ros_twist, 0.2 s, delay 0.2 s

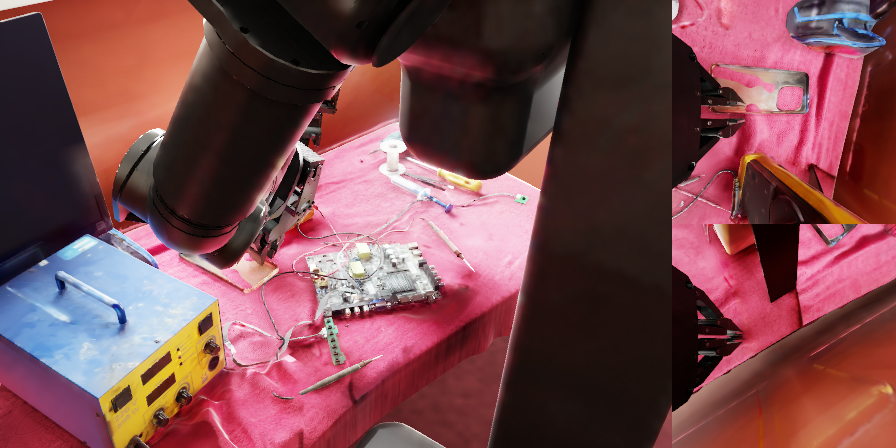R 517 -301 15, 15 16 -98, 74 -67 0, 4. L 383 -70 21, 31 1 -95, 2 -100 0, 18. Camera -231 518 677, 50 -64 -58, -79 -62 0

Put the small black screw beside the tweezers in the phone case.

right_twist: {linear: {x: -0.006, y: 0.005, z: 0.093}, angular: {x: 0.00, y: 0.01, z: 0.01}}
right_gripper: {position: 0.000}
left_twist: {linear: {x: -0.003, y: 0.008, z: 0.093}, angular: {x: 0.01, y: 0.02, z: 0.00}}
left_gripper: {position: 0.020}
